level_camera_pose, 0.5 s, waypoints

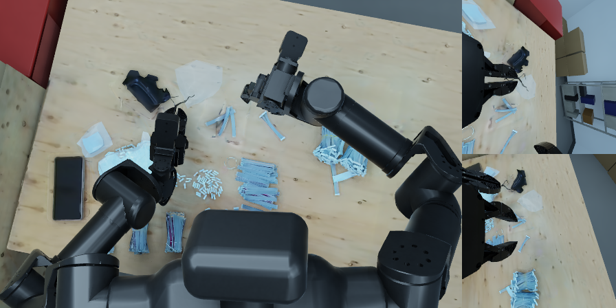R 74 1341 337, -9 99 8, 92 12 -38, 56. L -136 1388 320, 7 65 76, 99 5 -13, 7. Camera 1496, 0 99 16, 100 0 0
R518835334491599508592512462056 L466847330507565576599505487007

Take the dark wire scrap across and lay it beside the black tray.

R525842330496600502597504523056 L427854341509570571599501487000
